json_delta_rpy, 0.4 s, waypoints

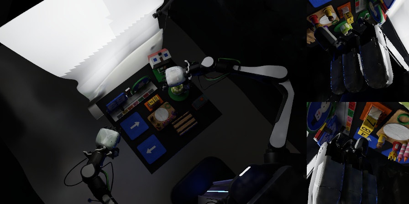R 472 -129 109, -39 45 -80, -71 -70 -5, 81, tips 37 126 69, 39 17 77, 23 74 5, 38 72 -9, 49 71 -26. L 440 271 160, -48 -39 -78, 63 -78 1, 18, tips 34 -95 73, 35 -49 74, 17 -76 7, 31 -76 -4, 42 -79 -24. Camera 215 248 1392, 21 -19 -96, -68 -74 0

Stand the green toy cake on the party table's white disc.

{"right": {"position": {"x": 9.6, "y": -40.4, "z": -22.9}, "rotation": {"roll": -2.5, "pitch": 0.4, "yaw": 11.7}, "grip": 0.92, "thumb": {"thumb_x": 0.1, "thumb_y": -0.6, "thumb_z": 0.0}, "index": {"index_x": 0.2, "index_y": 0.6, "index_z": 0.0}}, "left": {"position": {"x": -0.2, "y": -0.2, "z": -0.3}, "rotation": {"roll": 0.1, "pitch": 0.0, "yaw": -0.1}, "grip": 0.23, "thumb": {"thumb_x": 0.0, "thumb_y": 0.1, "thumb_z": 0.0}, "index": {"index_x": 0.0, "index_y": -0.6, "index_z": -0.2}, "middle": {"middle_x": 0.0, "middle_y": 0.0, "middle_z": -0.1}}}
